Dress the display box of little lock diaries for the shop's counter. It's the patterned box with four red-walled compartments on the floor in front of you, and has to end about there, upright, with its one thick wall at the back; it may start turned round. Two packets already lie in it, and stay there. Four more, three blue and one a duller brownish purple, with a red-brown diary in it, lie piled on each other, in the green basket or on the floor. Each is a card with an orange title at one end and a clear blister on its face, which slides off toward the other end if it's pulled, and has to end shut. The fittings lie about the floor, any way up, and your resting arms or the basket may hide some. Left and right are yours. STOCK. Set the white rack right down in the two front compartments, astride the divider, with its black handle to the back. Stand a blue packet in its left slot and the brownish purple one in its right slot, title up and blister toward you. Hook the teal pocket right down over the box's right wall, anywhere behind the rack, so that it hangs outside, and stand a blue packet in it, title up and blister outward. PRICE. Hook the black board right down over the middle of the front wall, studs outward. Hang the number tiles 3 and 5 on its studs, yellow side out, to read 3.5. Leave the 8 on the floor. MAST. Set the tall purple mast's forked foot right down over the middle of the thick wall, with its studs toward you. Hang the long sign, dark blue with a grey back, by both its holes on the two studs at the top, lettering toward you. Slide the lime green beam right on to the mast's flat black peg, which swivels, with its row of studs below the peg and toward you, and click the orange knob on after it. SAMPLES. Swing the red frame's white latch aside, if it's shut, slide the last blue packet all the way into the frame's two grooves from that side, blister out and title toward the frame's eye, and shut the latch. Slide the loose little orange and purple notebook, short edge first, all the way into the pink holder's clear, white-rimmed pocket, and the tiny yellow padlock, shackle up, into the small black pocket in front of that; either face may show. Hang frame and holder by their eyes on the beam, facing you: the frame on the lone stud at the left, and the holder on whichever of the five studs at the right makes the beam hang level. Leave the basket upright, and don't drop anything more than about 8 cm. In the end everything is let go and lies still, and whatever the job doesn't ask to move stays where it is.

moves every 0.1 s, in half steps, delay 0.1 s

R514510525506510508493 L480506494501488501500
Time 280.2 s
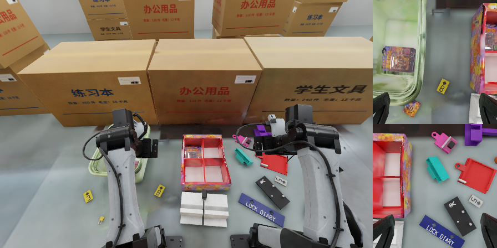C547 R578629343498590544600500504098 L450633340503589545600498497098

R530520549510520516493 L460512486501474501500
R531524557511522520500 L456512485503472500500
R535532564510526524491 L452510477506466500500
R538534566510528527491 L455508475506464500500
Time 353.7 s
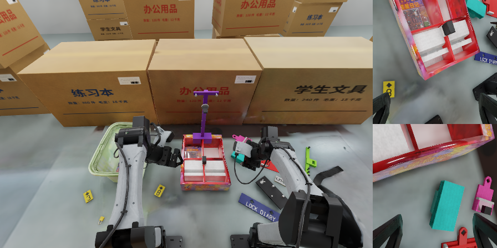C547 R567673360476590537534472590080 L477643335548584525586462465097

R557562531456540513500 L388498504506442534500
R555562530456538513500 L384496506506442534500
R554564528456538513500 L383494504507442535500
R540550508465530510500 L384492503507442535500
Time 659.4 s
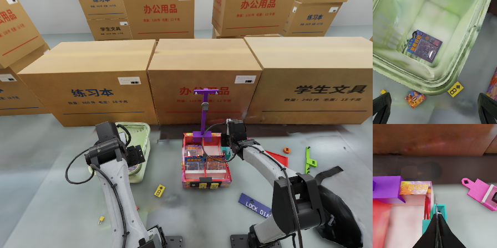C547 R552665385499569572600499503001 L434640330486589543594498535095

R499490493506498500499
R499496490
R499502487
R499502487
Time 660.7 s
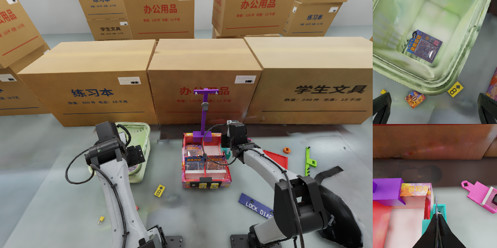C547 R552665385498566575600500503001 L434640330486589543594498535095

R499504493
R500504494
R500504494
R499504496
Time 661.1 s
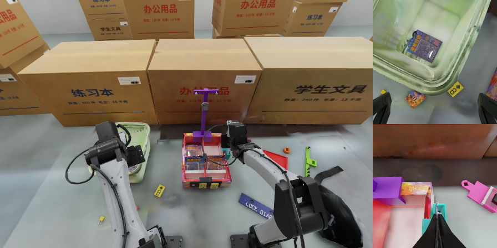C547 R552665384498566575600499503001 L434640330486589543594498535095

R500504497
hold
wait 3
R501510493494500497514
R504516487490500496510
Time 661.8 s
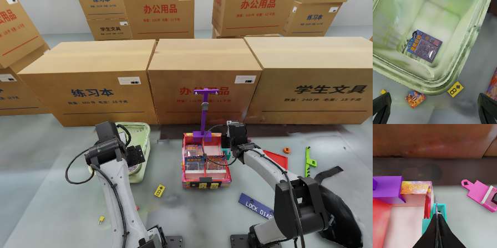C547 R552665384498567574600499503004 L434640330486589543594498535095

R503494477492500497506
R501460479
R497432483511500503500
R496412490518502504500
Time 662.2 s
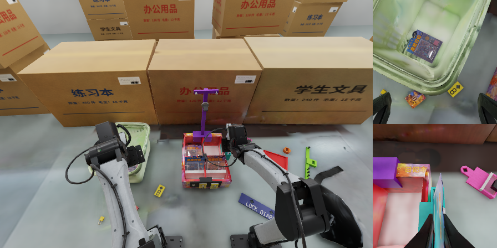C547 R553667378499574568600497504011 L434640330486589543594498535095

R494420503520502506500
R497436511517502506500
R499448518516504504500
R499452521516504504500
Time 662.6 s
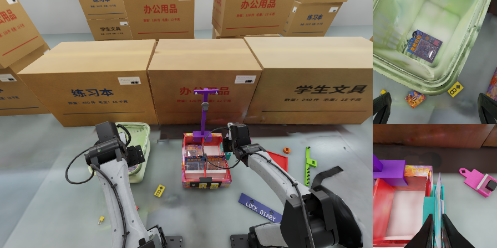C547 R552662375498573569600497505011 L434640330486589543594498535095

R497452523516504504500
R497450525518504504500
R497450525518504504500
R499452527518504504500
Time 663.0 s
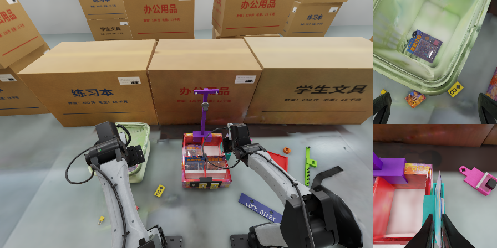C547 R552662375498573568600497505011 L434640330486589543594498535095

R499456524517504506500
R499466518516504504500
R500478511510502504500
R501490507
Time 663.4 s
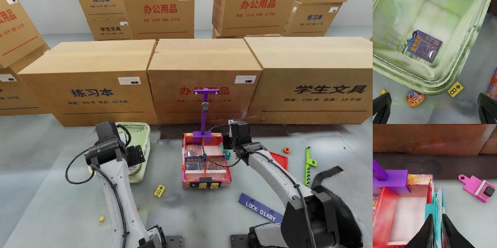C547 R552656377498568573600499504011 L434640330486589543594498535095

R501498504
hold
hold
hold
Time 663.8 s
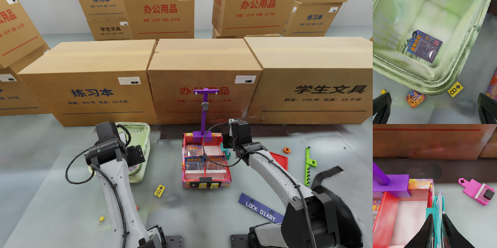C547 R552656378498567574600499504011 L434640330486589543594498535095

R499504499
R499504499
R499504499
R499504499
R499504499
R499504499
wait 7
R510498470494492492506
R520492443490482484506
R527488425486478480500
R535488411482474476512
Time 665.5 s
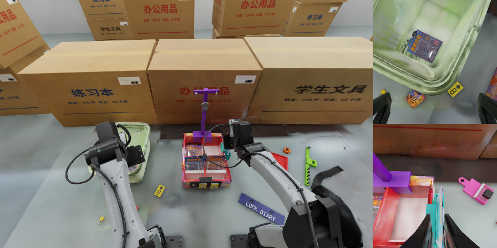C547 R553652373496567574599496509016 L434640330486589543594498535095

R538502405476470473512
R534512407472470475506
R537510407470468476514
R537502407470466476514
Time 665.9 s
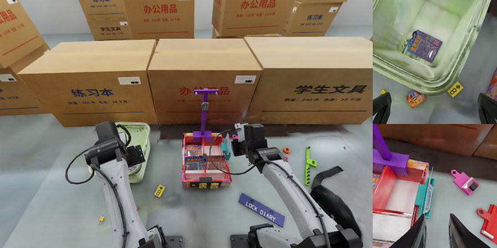C547 R559649361495573568597486522034 L434640330486589543594498535095

R535494414473468479508
R537492412470466482519
R538498408465464484518
R535504414465466487509
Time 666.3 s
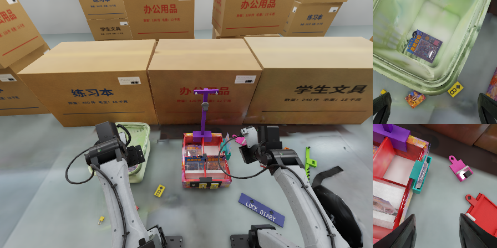C547 R566646351495581559592480534058 L434640330486589543594498535095

R541512419463464489517
R549518425463462489517
R537520443469470492509
R528540446467466493500
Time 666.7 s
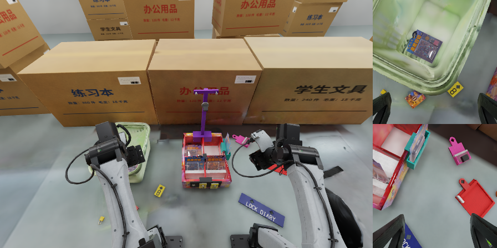C547 R577645343496588548586479546075 L434640330486589543594498535095

R527554442466462494500
R527550448472468497500
R523560443472468497500
R511572438473466499500
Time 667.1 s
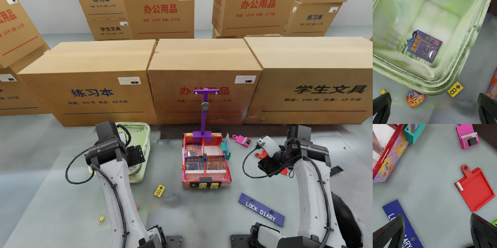C547 R582650338495592538579480558075 L434640330486589543594498535095

R511586429470466499500
R507588425472466500500
R501582425476468501500
R498578425476468501500
